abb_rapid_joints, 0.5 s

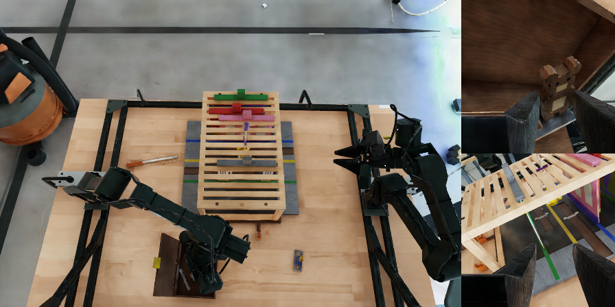R joints -75 19 29 -56 -57 -21, 72 -291 214, 18 91 -37, 90 -30 -31, 30. L joints -21 129 101 -68 33 -43, -241 120 77, -47 29 -84, -84 -44 32, 26. Camera -297 12 1047, 41 1 -91, 2 -100 0
T_ROB_R: MoveAbsJ [-74.6,18.7,28.7,-56.4,-57.5,-20.8], vmax, fine, tool0;
T_ROB_R: g_MoveTo 30.1;
T_ROB_L: MoveAbsJ [-20.6,128.8,100.7,-67.9,32.9,-43.2], vmax, fine, tool0;
T_ROB_L: g_MoveTo 25.6;

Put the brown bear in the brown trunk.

T_ROB_R: g_MoveTo 30.0;
T_ROB_L: MoveAbsJ [-20.6,129.7,99.4,-66.0,32.8,-43.2], vmax, fine, tool0;
T_ROB_L: g_MoveTo 19.7;
